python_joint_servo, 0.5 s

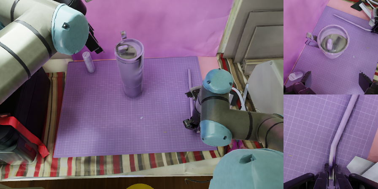R joints 82 -89 140 -142 -90 153, 366 -222 16, 1 0 -100, 33 -95 0, 9. L joints 60 -93 96 -108 -100 215, 504 119 338, 13 -27 -95, -91 -42 -1, 87. Camera 8 -32 843, 52 2 -85, 0 -100 -2
right.servo_j([1.427, -1.552, 2.449, -2.476, -1.570, 2.678])
right.gripper.move(0.009)
left.servo_j([1.053, -1.631, 1.683, -1.889, -1.742, 3.747])
left.gripper.move(0.087)

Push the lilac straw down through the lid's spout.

right.servo_j([1.426, -1.740, 2.373, -2.246, -1.545, 2.764])
right.gripper.move(0.000)
left.gripper.move(0.088)
